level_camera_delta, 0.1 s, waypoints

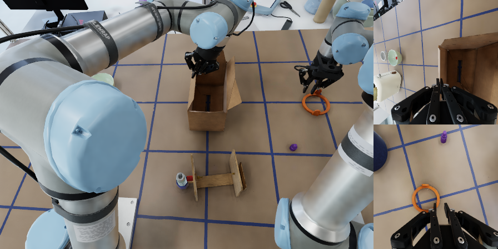R 439 710 540, -4 99 -13, -95 0 31, 26. L -19 589 546, -40 91 3, 91 40 -8, 3. Camera 775, -7 87 49, 100 8 0

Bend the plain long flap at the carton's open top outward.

R500500500500500500499 L487497501497500464497
